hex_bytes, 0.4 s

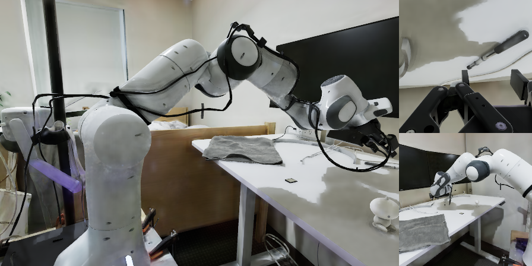R 673 193 680, 69 72 7, -11 2 99, 55. Camera 261, 0 19 98, 100 -1 0

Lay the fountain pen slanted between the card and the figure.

81A85089F7F77C38015CD
